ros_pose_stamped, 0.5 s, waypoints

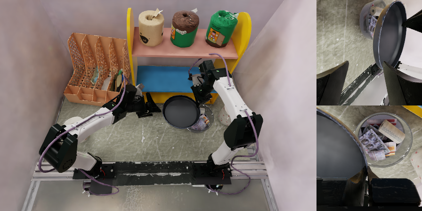R 298 -227 181, 17 19 -97, 40 -91 -10, 2. L 260 1 173, 38 -76 -52, -14 -61 78, 68. Camera -175 24 944, 52 -5 -85, -2 -100 4
right_pose: {position: {x: 0.2979, y: -0.2270, z: 0.1813}, orientation: {x: -0.972, y: -0.199, z: -0.104, w: 0.074}}
right_gripper: {position: 0.0020}
left_pose: {position: {x: 0.2596, y: 0.0013, z: 0.1734}, orientation: {x: 0.872, y: 0.023, z: 0.207, w: 0.443}}
left_gripper: {position: 0.0685}

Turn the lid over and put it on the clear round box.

right_pose: {position: {x: 0.2926, y: -0.2586, z: 0.2042}, orientation: {x: -0.987, y: -0.087, z: -0.119, w: 0.062}}
right_gripper: {position: 0.0000}
left_pose: {position: {x: 0.2781, y: -0.0212, z: 0.1849}, orientation: {x: 0.787, y: -0.032, z: 0.043, w: 0.615}}
left_gripper: {position: 0.0674}
